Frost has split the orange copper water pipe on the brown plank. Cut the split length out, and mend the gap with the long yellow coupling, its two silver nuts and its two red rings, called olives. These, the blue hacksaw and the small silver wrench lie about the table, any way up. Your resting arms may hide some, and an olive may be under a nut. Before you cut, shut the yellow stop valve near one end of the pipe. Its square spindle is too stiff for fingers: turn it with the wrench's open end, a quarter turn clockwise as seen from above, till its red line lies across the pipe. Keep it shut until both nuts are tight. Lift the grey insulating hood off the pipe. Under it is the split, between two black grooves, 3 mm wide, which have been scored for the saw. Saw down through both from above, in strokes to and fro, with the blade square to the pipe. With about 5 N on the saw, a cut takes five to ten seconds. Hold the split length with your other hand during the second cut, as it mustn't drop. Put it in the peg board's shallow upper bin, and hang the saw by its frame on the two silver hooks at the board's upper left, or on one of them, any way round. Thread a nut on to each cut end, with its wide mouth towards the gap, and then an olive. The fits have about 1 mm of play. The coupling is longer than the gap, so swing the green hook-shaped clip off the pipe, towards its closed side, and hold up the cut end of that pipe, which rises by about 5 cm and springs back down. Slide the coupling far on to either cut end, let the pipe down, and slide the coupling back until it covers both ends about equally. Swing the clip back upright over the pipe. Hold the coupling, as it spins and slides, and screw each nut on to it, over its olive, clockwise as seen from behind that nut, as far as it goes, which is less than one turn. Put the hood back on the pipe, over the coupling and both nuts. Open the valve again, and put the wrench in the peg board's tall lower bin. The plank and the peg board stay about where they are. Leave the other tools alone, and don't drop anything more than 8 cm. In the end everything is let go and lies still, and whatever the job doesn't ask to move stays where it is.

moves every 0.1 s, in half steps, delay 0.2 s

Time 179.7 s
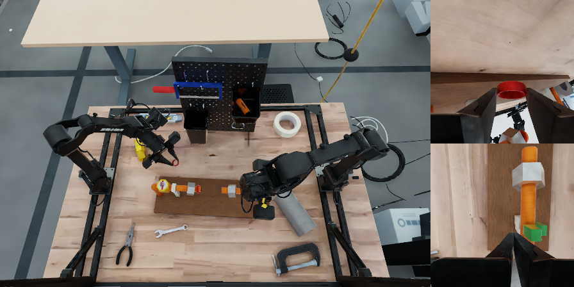C563 R530712308475597503506499600000 L455741350563566458576461552028

L517482486524514468490
L517482483524514468490
L518484484525512469490
L518482484525510469490
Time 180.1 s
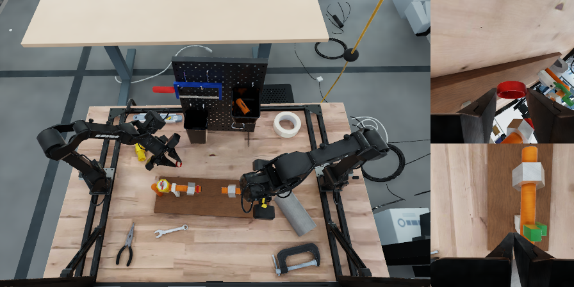C563 R530712308475597503506499600000 L459737347572558461569438536028

L517480486527510470490
L518480484527510470490
L518482484527510473490
L518482484527508473490
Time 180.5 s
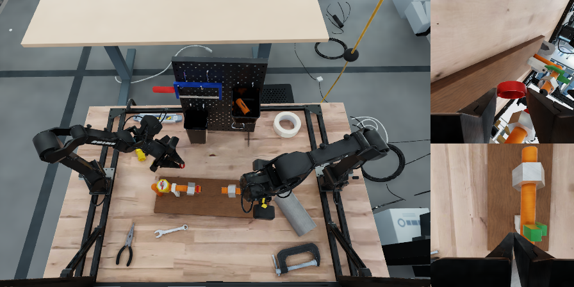C563 R530712308475597503506499600000 L463734344580548465556419518028

L516482484527508473490
L516482484528506476490
L517480486526506478490
L518480484526504478490
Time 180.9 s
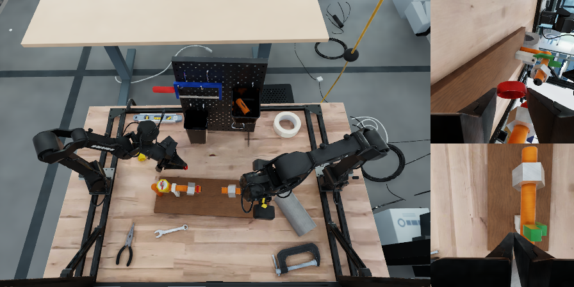C563 R530712308475597503506499600000 L467730341587539468540409498028

L517482486527504480490
L517484486528504482490
L517484486527504483490
L518480484527504483490
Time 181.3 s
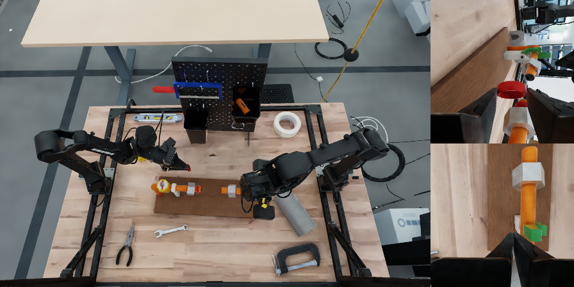C563 R530712308475597503506499600000 L470726339591532472527406479028

L518482484526502485490
L517482486527502486490
L517480486527500486490
L521478481532502490490
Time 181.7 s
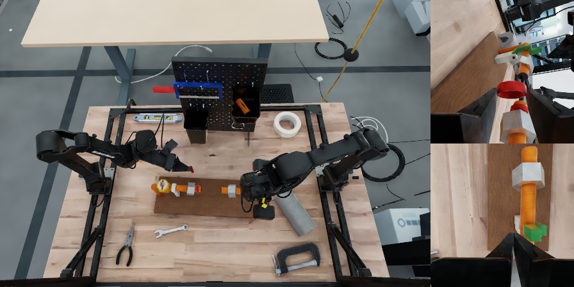C563 R530712308475597503506499600000 L474723335593527475516409461028

L525474479535502490490
L528470479539502491490
L528472479539502493490
L528472479538502498490
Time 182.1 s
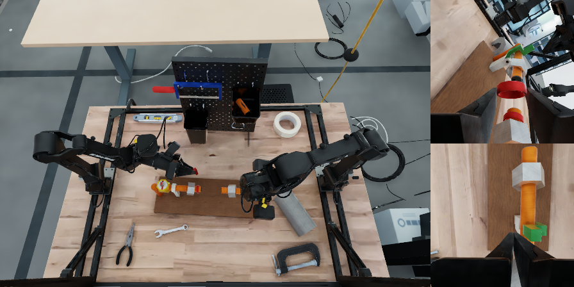C563 R530712308475597503506499600000 L479718332594525479508419441028

L526474478537502502490
L526472478536504504490
L526474478536504506490
L524480481535504508490
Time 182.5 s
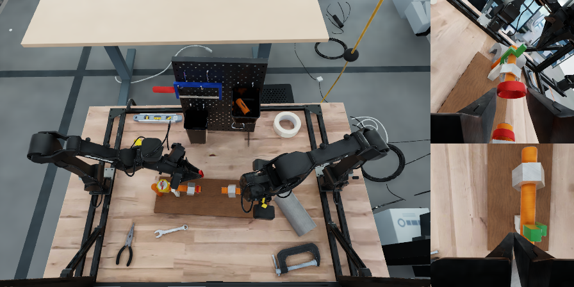C563 R530712308475597503506499600000 L484713327594529483506438422028

L521486484534504510490
L512492492519502505490
L513498490516504508490
L517502486521506512490
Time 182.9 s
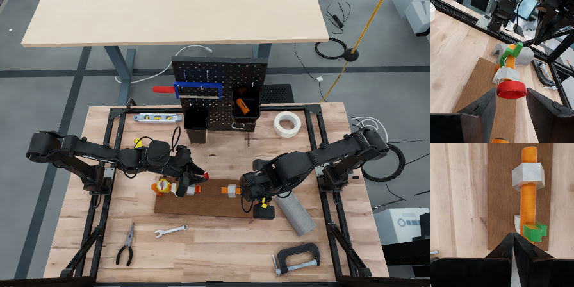C563 R530712308475597503506499600000 L489709324592538488505458409028

L521506484529508516490
L520512485529508516490
L517520486529510519490
L514522486529510519490
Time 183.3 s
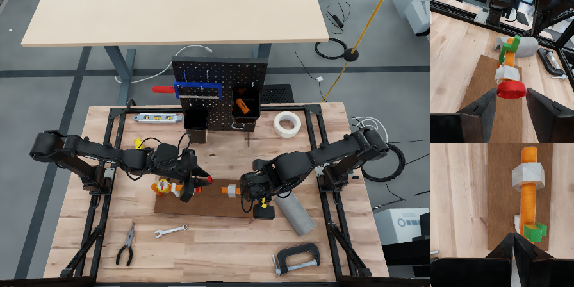C563 R530712308475597503506499600000 L492710321588547490504472404028

L515524489527512517490
L513524490524512518490
L508514496515508513490
L504510495512506510490
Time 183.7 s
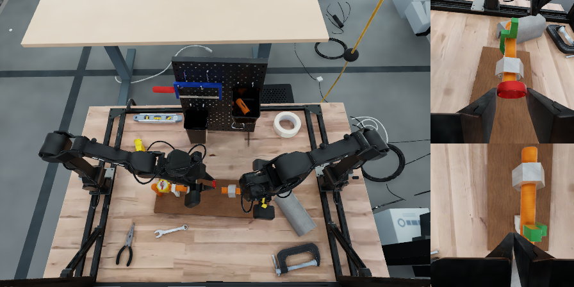C563 R530712308475597503506499600000 L495714319580559493498491400028

L505512497511504509490
L507516495508504506490
L504520498
L503520500
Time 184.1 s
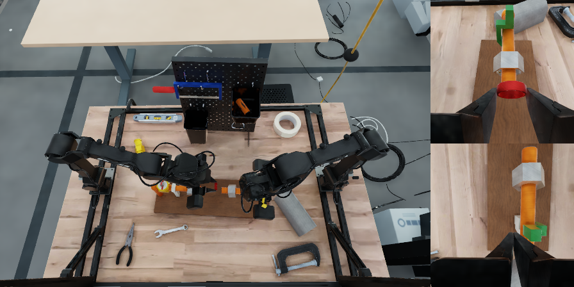C563 R530712308475597503506499600000 L496717317575566495494500400028

L502518501
L502516501
L500510500
L501510498
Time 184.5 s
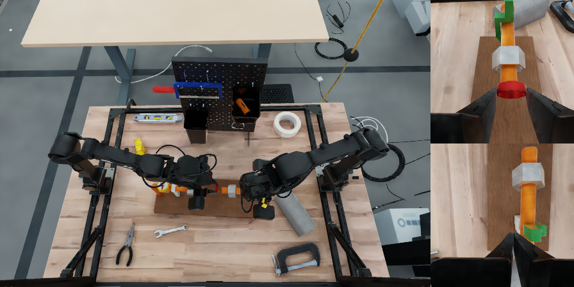C563 R530712308475597503506499600000 L497720317575566495493500400028

L500510500
L503510500
L501510498
L500512500
